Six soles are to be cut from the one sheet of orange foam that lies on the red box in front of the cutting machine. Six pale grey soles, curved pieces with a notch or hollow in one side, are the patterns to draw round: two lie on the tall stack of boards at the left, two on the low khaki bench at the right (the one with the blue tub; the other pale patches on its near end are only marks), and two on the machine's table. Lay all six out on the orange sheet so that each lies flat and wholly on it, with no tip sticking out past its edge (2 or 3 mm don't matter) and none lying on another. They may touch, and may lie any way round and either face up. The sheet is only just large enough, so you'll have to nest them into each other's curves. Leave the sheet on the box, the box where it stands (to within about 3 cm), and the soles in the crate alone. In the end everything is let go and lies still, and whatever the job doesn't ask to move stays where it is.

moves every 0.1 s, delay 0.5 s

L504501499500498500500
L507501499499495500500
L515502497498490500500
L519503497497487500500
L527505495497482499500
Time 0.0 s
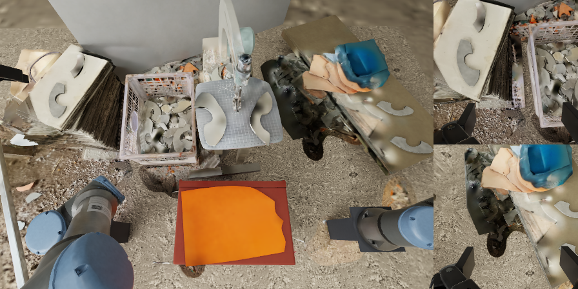C567 R668608345497587550600502503087 L366610342497587549600503499088

L532506494497479499500
L540507493496473498500
L545508492495470498500
L548508492495468497500
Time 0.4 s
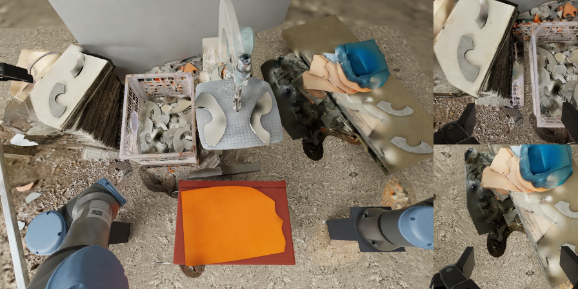C567 R668608345497587550600502503087 L369610341494588547600503508088

L549508491495468497500
L550508491496467496500
L551508491496467496500
L551508491497467495500
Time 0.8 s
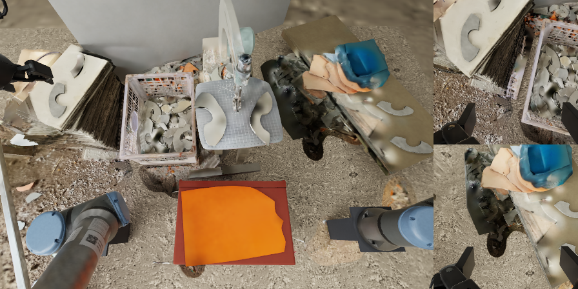C567 R668608345497587550600502503087 L382613338482590539593503536088

L550508491497467495500
L550508491498467495500
L551508491498467495500
L552508491499467494500
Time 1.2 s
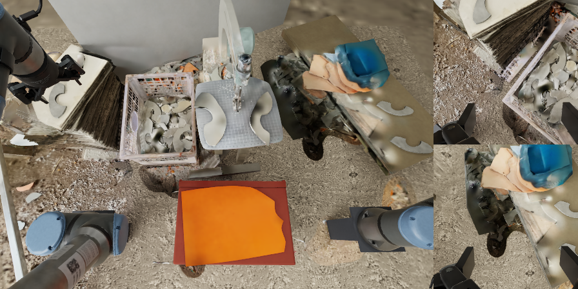C567 R668608345497587550600502503087 L400616335473593524571502571088

L552508491499467494500
L552508492500467494500
L553508492500467494500
L554509492502467494500
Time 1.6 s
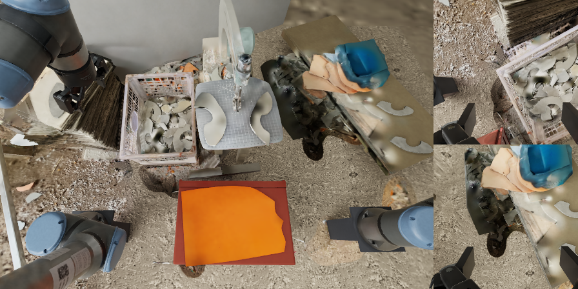C567 R668608345497587550600502503087 L418619331472596509536502593088

L555510492502467494500
L556510493503467495500
L556510494503467495500
L557510494504467495500
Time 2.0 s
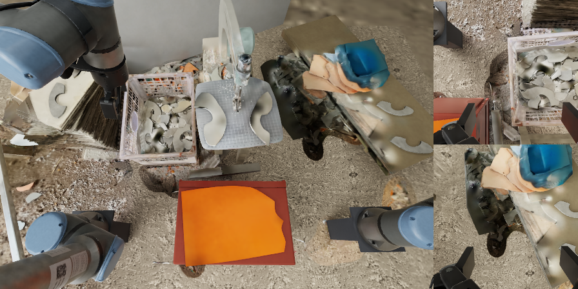C567 R668608345497587550600502503087 L437622328478598497494502600088

L558510495504467495500
L559510496504468496500
L559511497504469497500
L554511498505472498500
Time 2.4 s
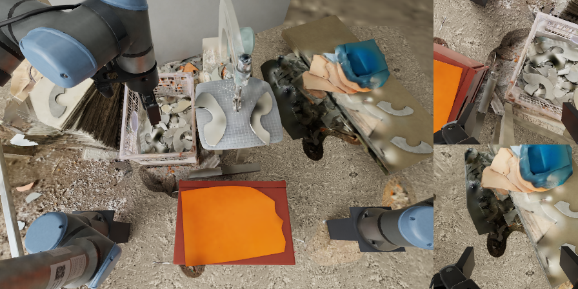C567 R668608345497587550600502503087 L457626324488599492453501588088

L549510498504475498500
L540508500504481499500
L534507500503484499500
L523507501502490499500
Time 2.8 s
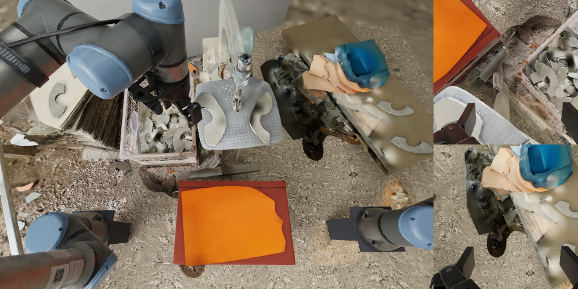C567 R668608345497587550600502503087 L478629322496600494421501562088

L514507501501494499500
L506505501
L503503499
L500501500
